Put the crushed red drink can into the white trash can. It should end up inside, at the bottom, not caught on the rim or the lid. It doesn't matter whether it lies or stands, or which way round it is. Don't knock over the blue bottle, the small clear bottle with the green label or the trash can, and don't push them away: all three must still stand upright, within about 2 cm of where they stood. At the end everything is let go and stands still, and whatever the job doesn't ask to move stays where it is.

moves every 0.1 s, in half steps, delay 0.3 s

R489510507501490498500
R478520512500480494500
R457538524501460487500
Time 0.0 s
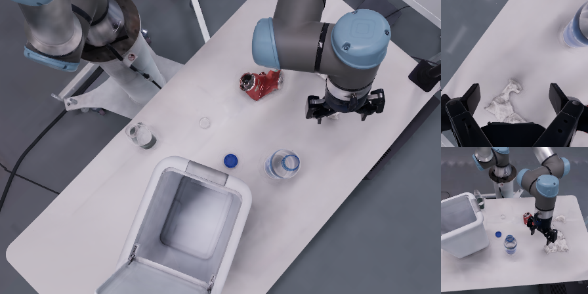C584 R562686283525595480597475502088

R442546532497446482500
R426556541493434475500
R421558544488430472500
R417558545481430470500
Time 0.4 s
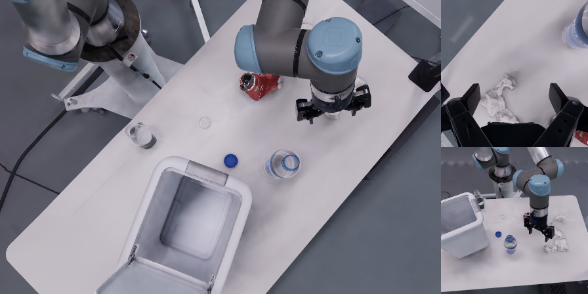C584 R557691286532594485594471519088

R416556548478430471500
R412552549471434471500
R408550550467436472500
R404546551461438471500
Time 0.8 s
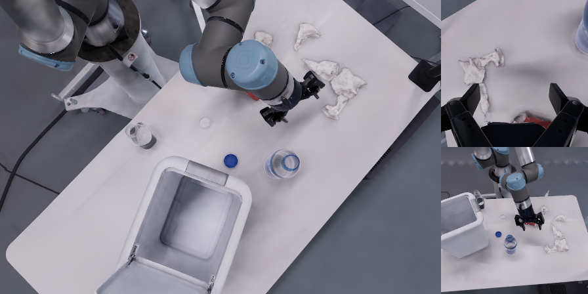C584 R541704296554584498565459564088

R402546550460438474500
R404540549458444476500
R407536546459448478500
R423526538462458483500
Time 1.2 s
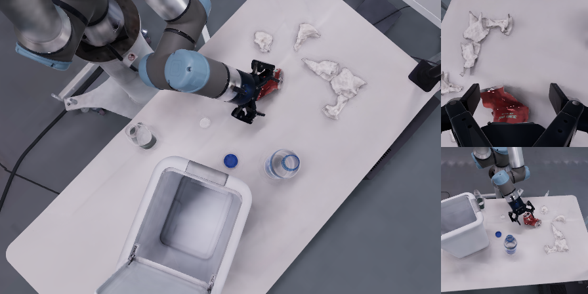C584 R523713305568573505526470592088

R435518528467466486500
R457510518476478490500
R468506513483484492500
R487502506491492496500
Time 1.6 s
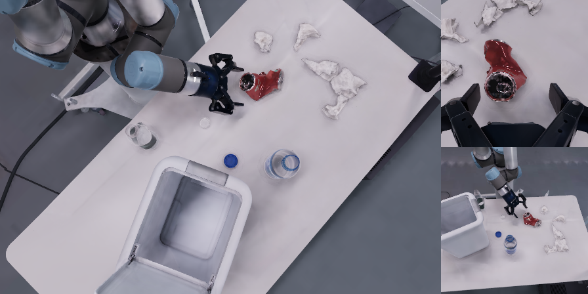C584 R509718313574566509495492600088

R494500502
hold
hold
hold
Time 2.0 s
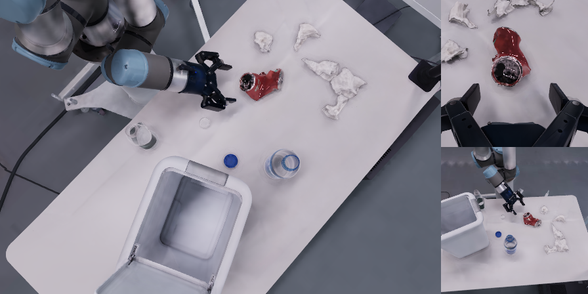C584 R505719314576564509488500599088

R511512503
R524522506
R541536507
R547540506
R545540506
R541534505
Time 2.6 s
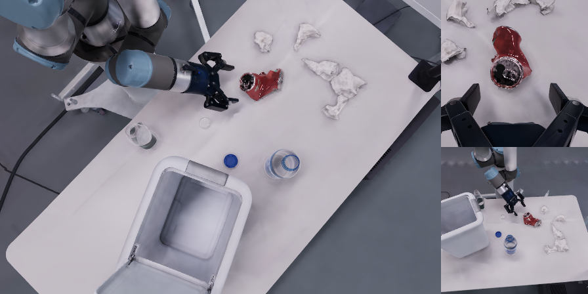C584 R507721315576564509488500599088

R533526506
R528522503
R515510502
R506504500
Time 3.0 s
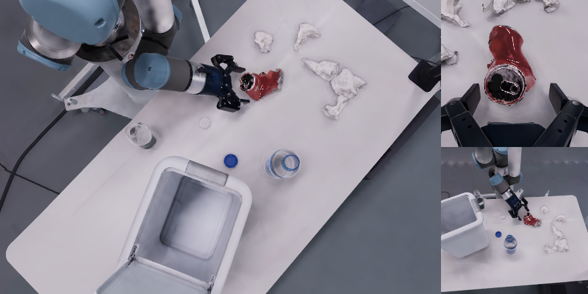C584 R516729316576564509488500599088

hold
hold
R500498500500500500460
R500498500500500500460
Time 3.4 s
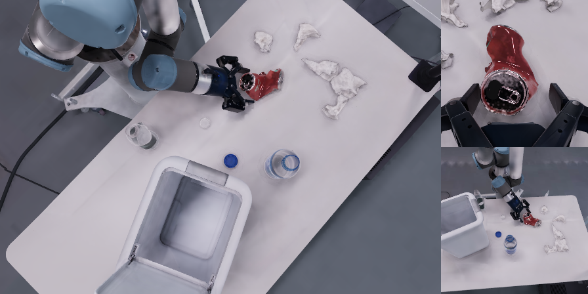C584 R518730316576564509488500599088

R500498500500500500460
R502498499500500500460
R502498499500500500460
R500498500500500500460
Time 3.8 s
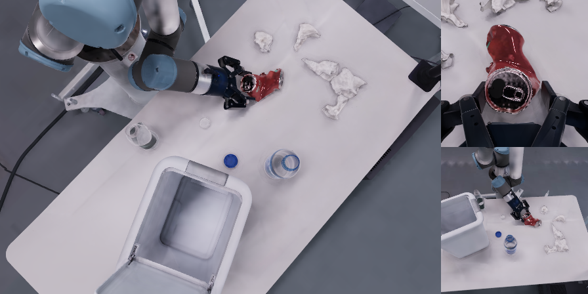C584 R518730316576564509488500599064

R500498500500500500460
hold
R501480498
R501460496502500499490
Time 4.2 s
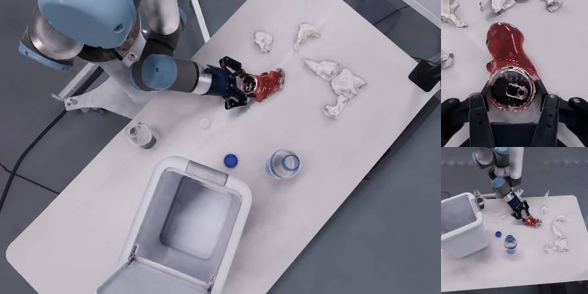C584 R518730316576565509488500599056

R500416484503502497490
R497390472503506495490
R493364452500510494490
R490362441500512494490
R485362429501516496490
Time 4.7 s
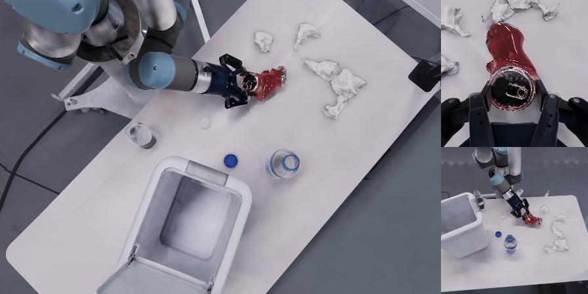C584 R518721315576564509489499599056

R482364426501518496490
R477366421500520500490
R474368420500520500490
R468370420501522504490
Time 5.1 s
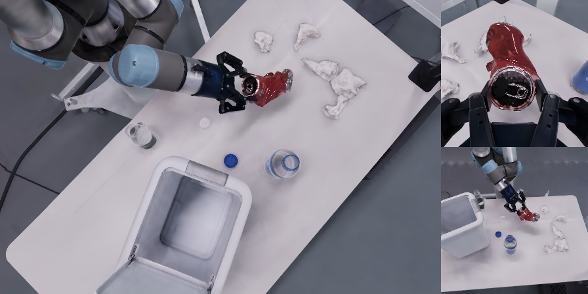C584 R515696304579562503497499600056

R463372419504522505490
R460378420504524507490
R458386422505526509490
R459408434505524509490
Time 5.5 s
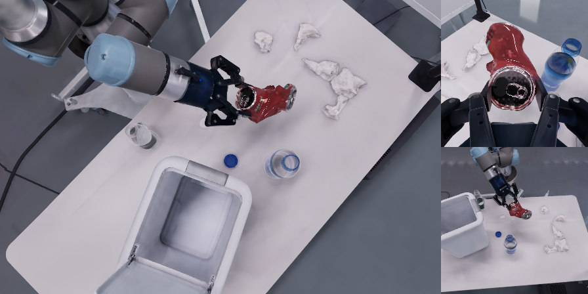C584 R509669287577563492512498599056

R464424444505522509490
R473450462504516507490
R480462472502514506490
R490482486501506502490
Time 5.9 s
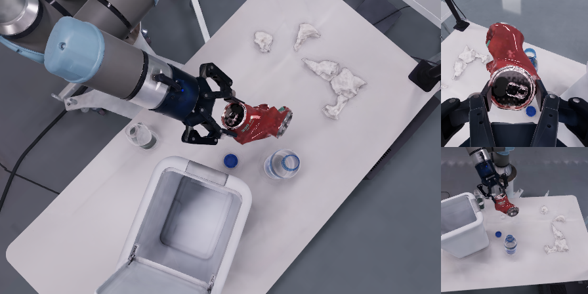C584 R503653276572568484526496597056

R496490493
hold
hold
hold
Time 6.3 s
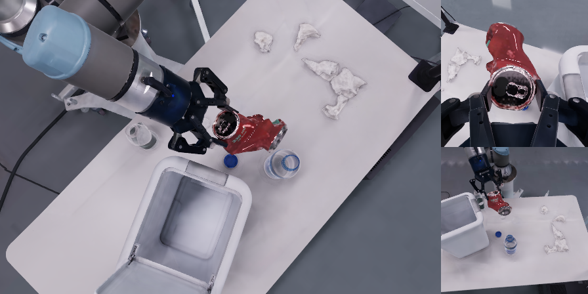C584 R499647271569570480533496594056

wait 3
R493486489503506503490
R486472479506514507490
R467452455512528515490
R453440442515538519490
R441442429519546526490
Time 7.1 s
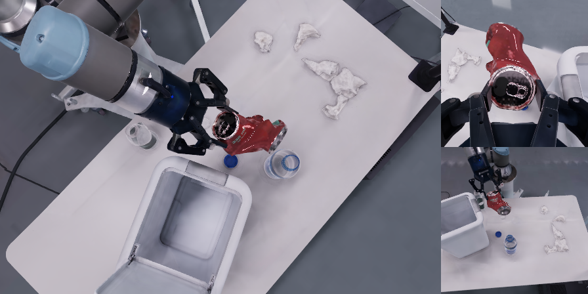C584 R499645269567571478536495593056

R441456429520548528490
R439474429519548532490
R440486431518546535490
R441508435517540541490
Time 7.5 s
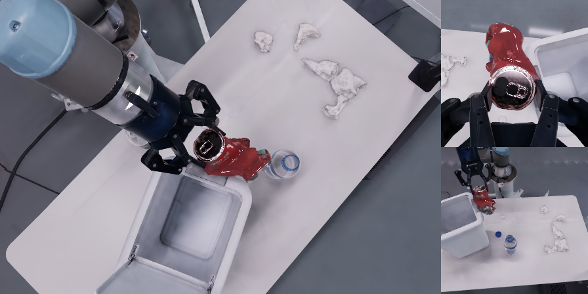C584 R489635257548583472560492579055

R446520438518536543490
R459540441518528545490
R469550440516522545490
R485570444517512541490
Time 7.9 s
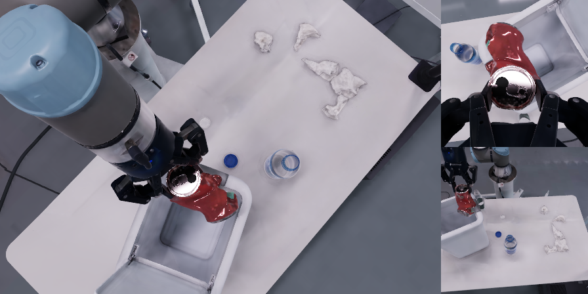C584 R478635245519594472580502560055

R494580448518506536490
R501592458518504526490
R505594464516506521490
R504596476514506513490
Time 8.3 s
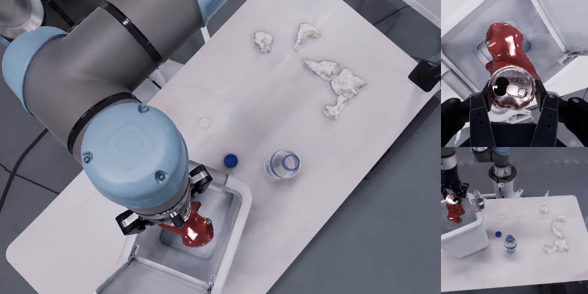C584 R475646235491598483583517552055

R504596482515506508490
R503596495514504505490
R502598499515502502490
R502598506514502498490
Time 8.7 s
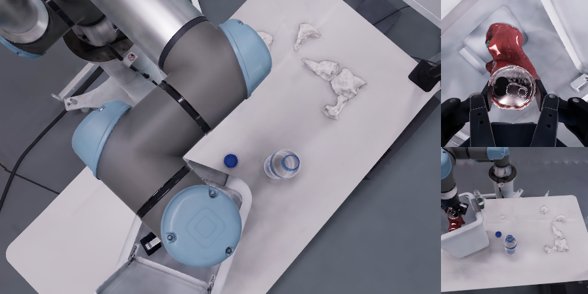C584 R476663229480598493583521552055

R500598508514502496490
R499596511514502496490
R498596509514500496490
R498596509514500496490
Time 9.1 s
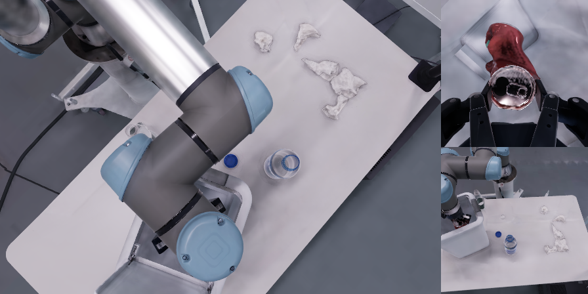C584 R476681230481598502584515552055

R498594509514500496490
R498582509512500497490
R498572509510500497490
R498554507506500500490
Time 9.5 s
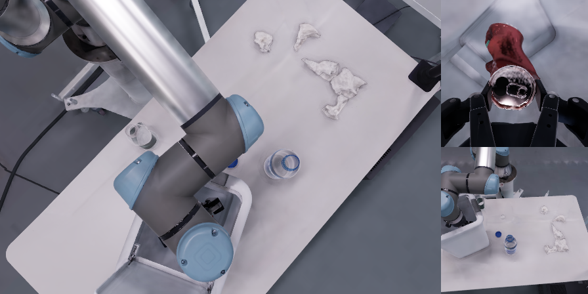C584 R476698231484598510585509553055

R498540507506500500490
R499520502
R499510502
hold
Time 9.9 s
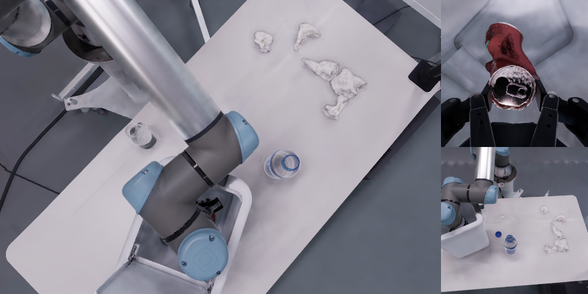C584 R476708232484598515585506553055

hold
hold
R498502501500500500533
R498500501500500500533
R498500501500500500533
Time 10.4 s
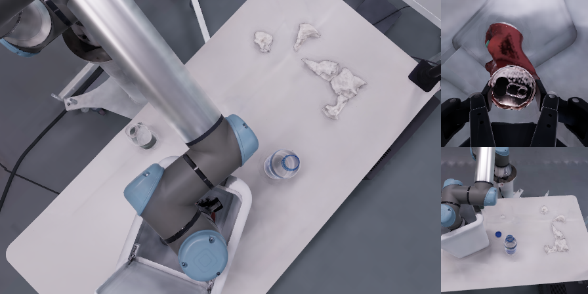C584 R476710232485598515585505553055

R501500502500500500525
R501500502500500500513
hold
R509480494494496493500
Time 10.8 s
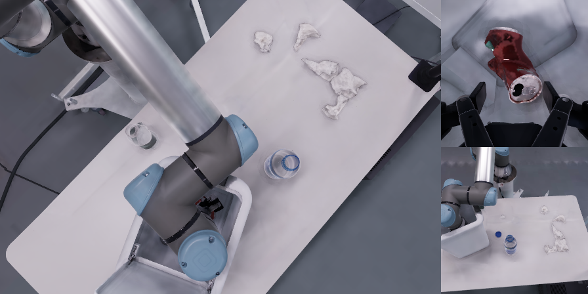C584 R476710232485598515585505553087

R515464488489494484500
R527432486484496473500
R533414491484502465500
R529398494486506471500
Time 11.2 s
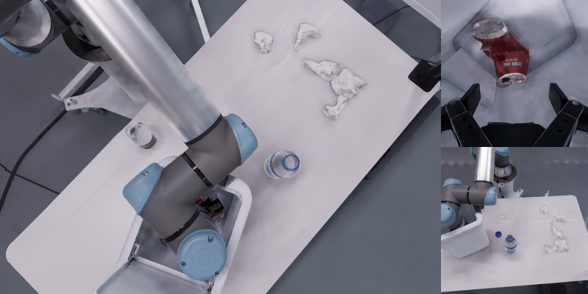C584 R477708232487598513584504554087

R522400496489508476500
R514400496490508486500
R510398497491506488500
R505396496490504492500
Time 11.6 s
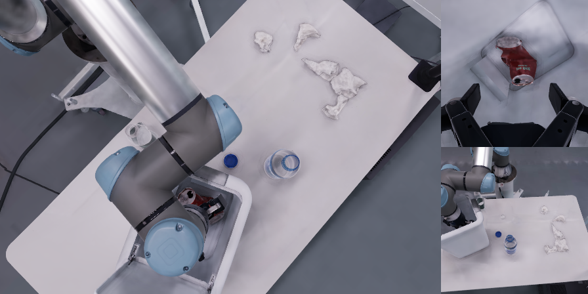C584 R482693230505600504584493553087

R504398499490504494500
R498398501489502497500
R496398501489502497500
R486398508486498502500
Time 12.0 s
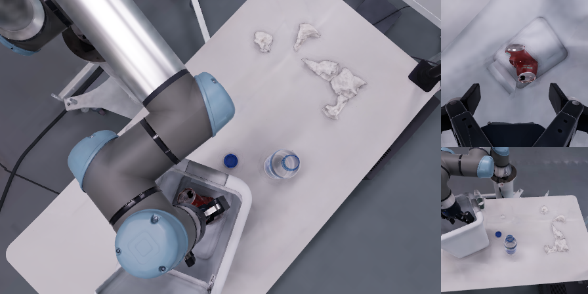C584 R484675229512599498586490550087

R478400512486498508500
R459412534486494518500
R447424550490492524500
R443442563493490527500
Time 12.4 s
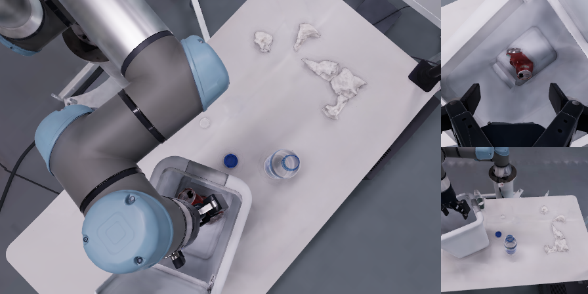C584 R481655230512599489586496551087

R446454562495490526500
R461470548497492519500
R470480535497494513500
R486490516500498506500
